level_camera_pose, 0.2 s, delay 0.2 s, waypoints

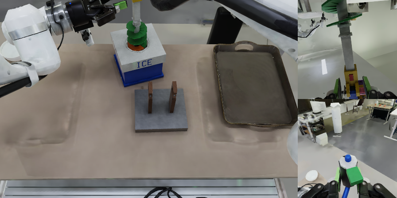R -46 251 707, -61 34 71, 76 0 65, 30. L -77 508 652, 94 -10 33, -33 -2 94, 44. Camera 858, 1 86 51, 100 -2 0
R488563427439534571576500565030 L481627413594490533467498594044

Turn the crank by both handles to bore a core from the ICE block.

R488563427439535571576500565000 L476614405594489533467498594052
